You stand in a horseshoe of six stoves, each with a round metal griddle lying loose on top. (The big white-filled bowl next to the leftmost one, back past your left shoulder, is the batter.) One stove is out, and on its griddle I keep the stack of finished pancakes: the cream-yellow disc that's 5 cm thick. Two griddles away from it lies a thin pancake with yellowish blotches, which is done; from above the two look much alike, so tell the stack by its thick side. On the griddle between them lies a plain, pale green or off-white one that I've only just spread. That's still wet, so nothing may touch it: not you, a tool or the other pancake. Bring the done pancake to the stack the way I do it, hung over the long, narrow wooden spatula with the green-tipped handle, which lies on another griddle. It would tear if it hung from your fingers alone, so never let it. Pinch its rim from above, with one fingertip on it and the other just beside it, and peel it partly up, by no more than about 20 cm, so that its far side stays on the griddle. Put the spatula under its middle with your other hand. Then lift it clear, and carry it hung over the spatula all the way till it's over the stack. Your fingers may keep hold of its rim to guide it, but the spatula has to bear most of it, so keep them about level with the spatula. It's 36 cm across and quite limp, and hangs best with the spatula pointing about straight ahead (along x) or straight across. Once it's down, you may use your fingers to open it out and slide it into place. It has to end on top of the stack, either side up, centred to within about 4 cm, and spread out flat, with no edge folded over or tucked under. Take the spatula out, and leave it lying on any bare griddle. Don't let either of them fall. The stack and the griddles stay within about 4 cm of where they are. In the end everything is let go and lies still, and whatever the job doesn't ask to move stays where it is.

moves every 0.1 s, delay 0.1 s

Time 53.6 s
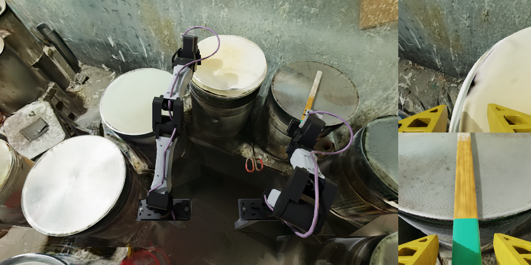C562 R600696362536551578590503457047 L487685454496549587600498505034

R485464470496501502500 L504461466
R483468465494501503500 L505457459
R481475463491500504500 L504456455
R486496471490500506500 L501476468497499501500
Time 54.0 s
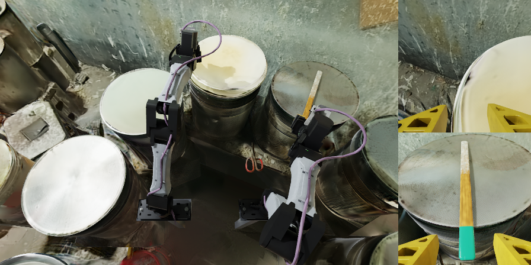C562 R597677356538543582590503457047 L488669444498546589600497503034

R490512480489500506500 L499498482495498501500
R494523488489500506500 L497518495494498502500
R496521492491500505500 L497532499491498502500
R498515494493500503500 L498531500492498502500
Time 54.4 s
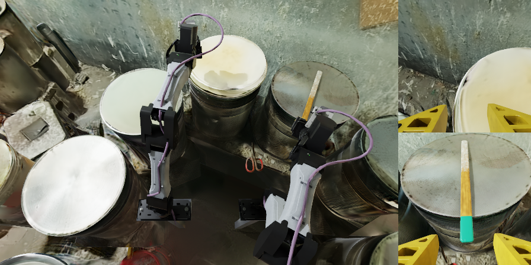C562 R594674351537547580590503457047 L488658438499543590600496503034

R498512496494501503500 L498528501493498502500
R499509497496501502500 L498525501494498502500
R499505498 L499524502495499501500
L500519502496499501500
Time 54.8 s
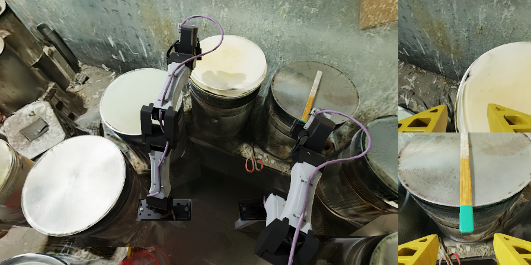C562 R594678349535553577590503457047 L488662437497546589600498505034

L501510501
hold
L501494500
L501493501
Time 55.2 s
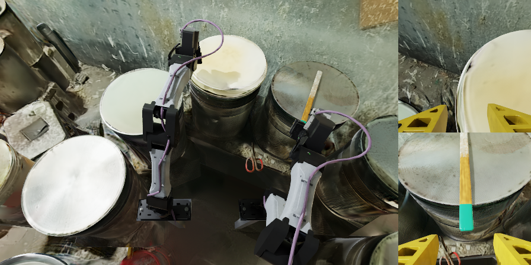C562 R594678349535553577590504456047 L487668437496550587600499505034

L501493501
L500494501
L500494501
L500494501
L500494501
L500494501
L500494501
L500494501
L500494500
L500495500
L500495500
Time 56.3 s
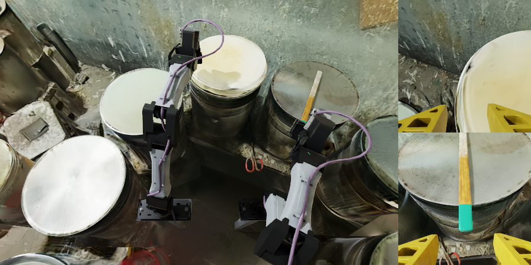C562 R594678349536553577590504456047 L488667437496549587600499505034

L500495500
L500496500
L500496500
L500497499
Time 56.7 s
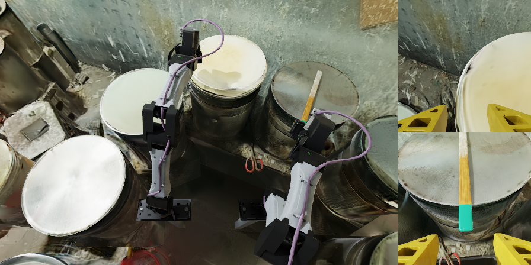C562 R594678349536553577590504456047 L488667437496549587600499505034

L500498499
hold
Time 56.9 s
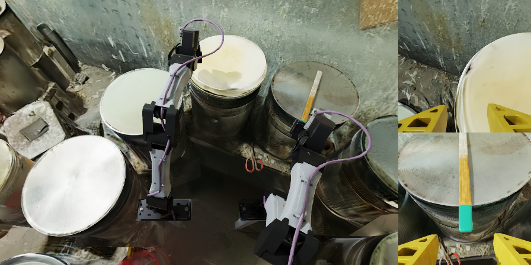C562 R594678349536553577590504456047 L488666437496549587600499505034

done
